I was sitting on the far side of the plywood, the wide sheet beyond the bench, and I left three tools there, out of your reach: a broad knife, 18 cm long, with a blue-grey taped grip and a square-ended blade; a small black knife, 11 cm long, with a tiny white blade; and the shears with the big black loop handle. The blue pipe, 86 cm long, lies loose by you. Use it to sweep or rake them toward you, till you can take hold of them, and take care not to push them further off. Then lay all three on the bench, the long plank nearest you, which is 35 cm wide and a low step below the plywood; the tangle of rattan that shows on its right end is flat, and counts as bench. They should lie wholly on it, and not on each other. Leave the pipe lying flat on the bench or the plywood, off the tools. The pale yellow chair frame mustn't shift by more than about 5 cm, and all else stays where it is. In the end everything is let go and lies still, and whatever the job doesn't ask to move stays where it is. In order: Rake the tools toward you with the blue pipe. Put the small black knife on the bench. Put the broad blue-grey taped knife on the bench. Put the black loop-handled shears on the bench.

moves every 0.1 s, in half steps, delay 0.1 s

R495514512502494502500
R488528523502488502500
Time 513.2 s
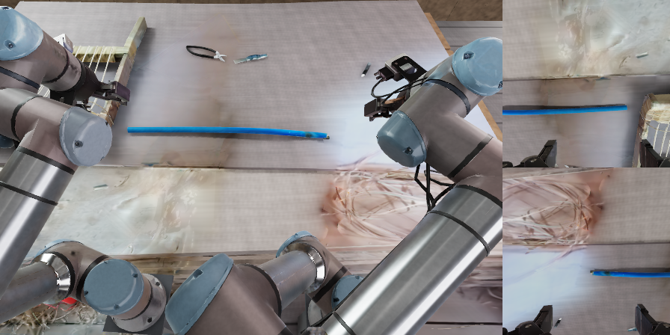C557 R589634374505586550400503505088 L420636385502588547400499505088

R474566554506472504500
R460598582507460509500
R449628605509446511495
R440650622511438513495
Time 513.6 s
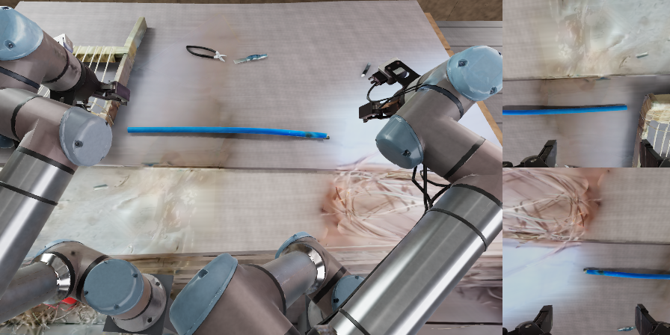C557 R586640380498585552400501495088 L420636385502588547400499505088

R433662630513434513493
R431668634513432513490
R429672636513430513495
R427672635513430515500
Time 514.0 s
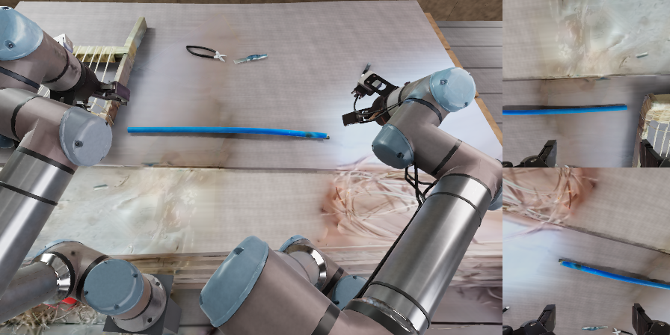C557 R579659395480582553405497469082 L420636385502588547400499505088

R427674635513428515495
R427674635513428515500
R427674635513428515500
R427674635513428515500
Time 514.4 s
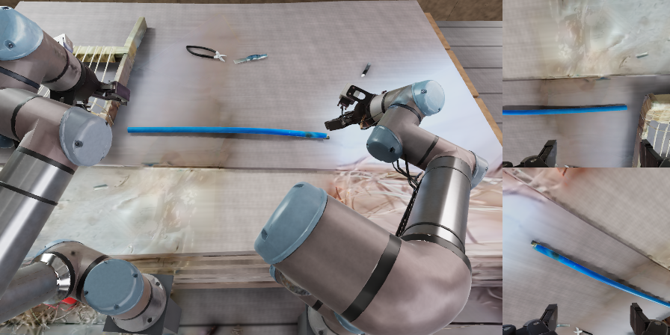C557 R571679412460578548419494442078 L420636385502588547400499505088

R429672638515430513495
R429674638515430513500
R431674638515430513494
R431674638515430515490
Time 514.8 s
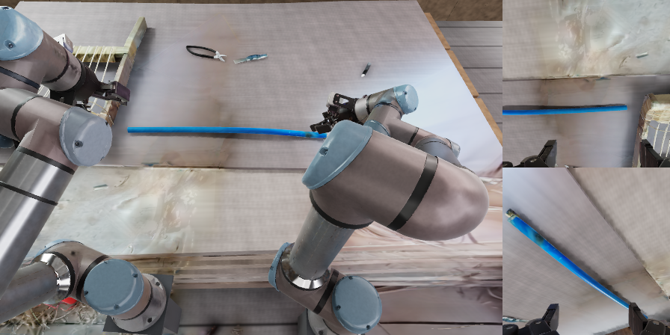C557 R563700428442573537440493420075 L420636385502588547400499505088

R431674638513428515495
R431676636513428515500
R431672632513430515500
R433670630513432515500
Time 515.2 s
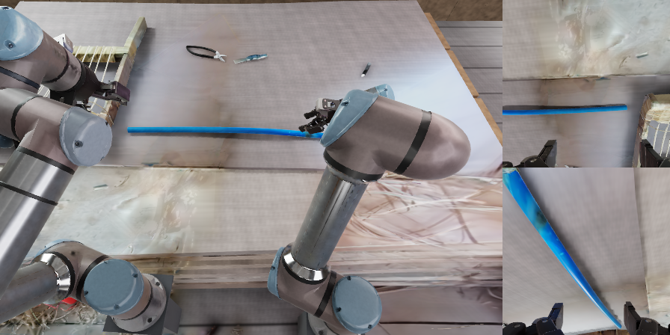C557 R555721445429567522467496406068 L420636385502588547400499505088

R445642607511444513500
R454616587509454511500
R468578556506470506500
R482546535504482504500
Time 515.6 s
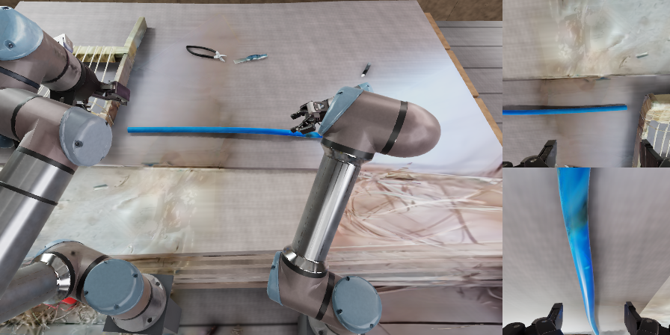C557 R548738459422563506491499400069 L420636385502588547400499505088

R489526517502490502500
R495512510
R498506504
R498504502
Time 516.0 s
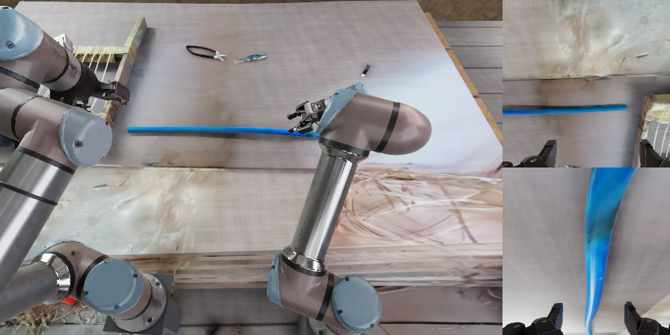C557 R546742462421562502497500400069 L420636385502588547400499505088

hold
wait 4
R500516496
R501534490
R501550488
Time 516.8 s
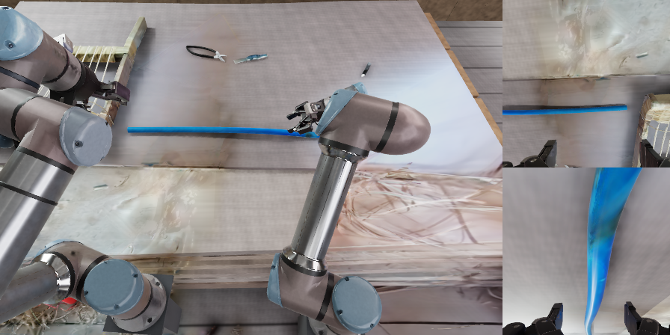C557 R546743462421562502498500400069 L420636385502588547400499505088

R501562488
R501564492
R502562494
R502552496
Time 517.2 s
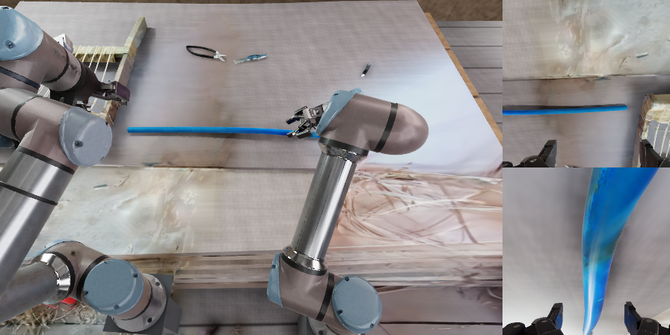C557 R546750461421562502498500400069 L420636385502588547400499505088

R502540496
R502528498
R500516498
R500510498
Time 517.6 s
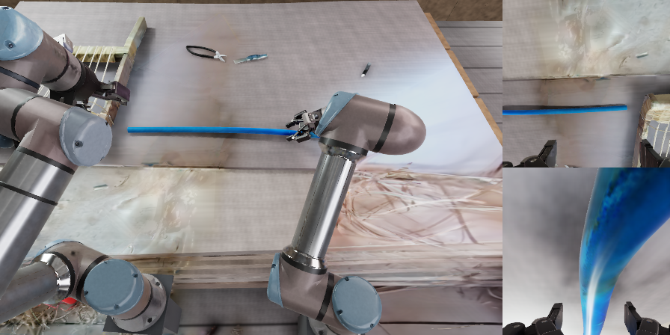C557 R546755461421562502498500400069 L420636385502588547400499505088

R500506498
R500502498
R500502498
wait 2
R502500500500500500460
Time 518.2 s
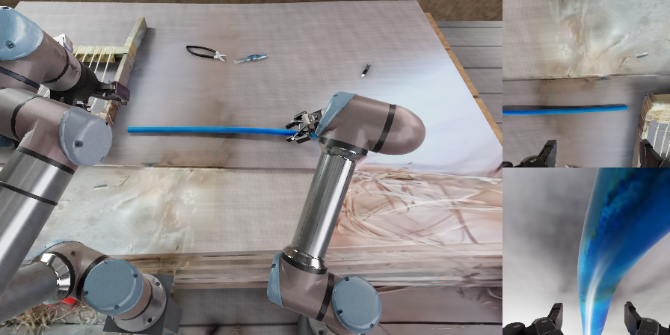C557 R546756460421562502498500400069 L420636385502588547400499505088

R502500500500500500460
R502500500500500500460
hold
R500500500500500500460
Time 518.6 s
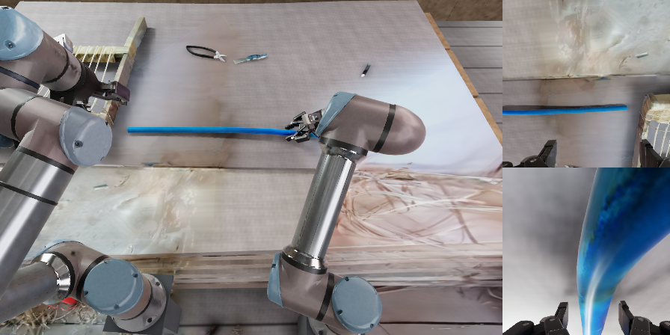C557 R546756460421562502498500400050 L420636385502588547400499505088

R500500500500500500460
R500500500500500500471
R500500500500500500471
R502490502504500504474
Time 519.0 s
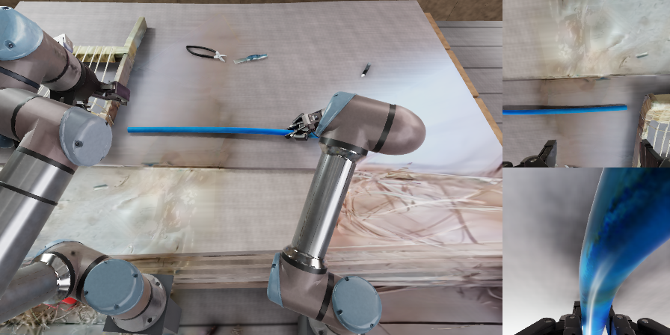C557 R546756460421562502498500400026 L420636385502588547400499505088

R504478504506500506474
R507446511515502517474
R509416517522504528490
R513388521530504534490
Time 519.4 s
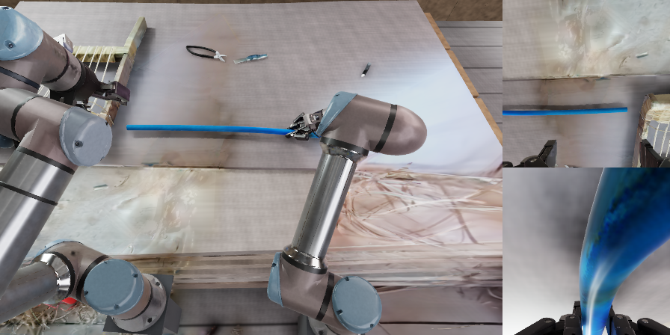C557 R547754461419559503497502400026 L420636385502588547400499505088

R515372523533504540490
R515386521530504536490
R513404519524504530490
R509434515517504519490
